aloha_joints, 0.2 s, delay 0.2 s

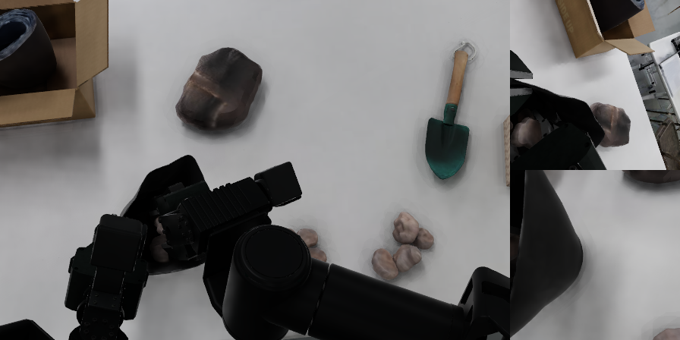R joints -50 -4 74 -78 -157 -40 -55, 455 143 91, 17 40 -90, -89 -32 -31, 39. L joints 2 31 -15 -134 43 67 39, 435 197 153, 76 0 -65, -19 -95 -23, 9. Camera 217 37 1031, 31 -1 -95, -4 -100 0
[0.035, 0.533, -0.261, -2.337, 0.758, 1.167, 0.673, 0.09, -0.866, -0.063, 1.289, -1.361, -2.734, -0.697, -0.953, 0.37]

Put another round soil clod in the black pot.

[0.035, 0.533, -0.261, -2.337, 0.758, 1.167, 0.673, 0.00, -0.859, -0.020, 1.294, -1.272, -2.743, -0.653, -0.920, 0.00]
